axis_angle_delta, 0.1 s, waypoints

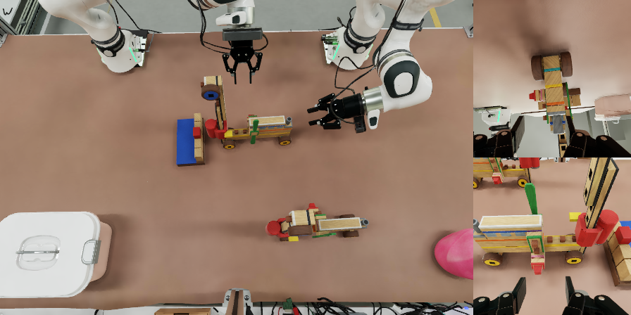R 257 36 196, 67 2 -74, 5 -100 1, 51. L 375 284 137, 2 -90 -45, 99 -3 10, 52. Camera 830 28 933, -35 -2 -94, 0 100 -2

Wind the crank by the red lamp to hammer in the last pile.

right position: 0.0 2.0 -6.0; rotation: 0.20 -0.98 0.01 10.3; gripper: 5.1
left position: 1.2 -1.0 -2.2; rotation: -0.86 0.40 0.32 13.3; gripper: 5.2
